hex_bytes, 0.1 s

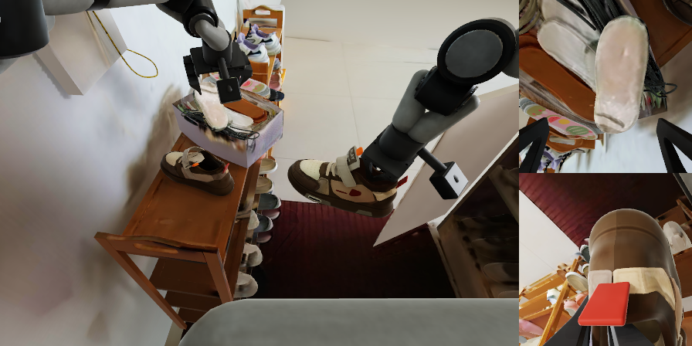R 213 359 338, -5 97 23, -71 13 -69, 12. L -100 293 566, -13 92 38, -95 0 -32, 89. Base. Camera 471, -1 72 69, 100 2 0

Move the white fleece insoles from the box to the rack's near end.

800800800800800800FFF7F38278618027F4801034800800800
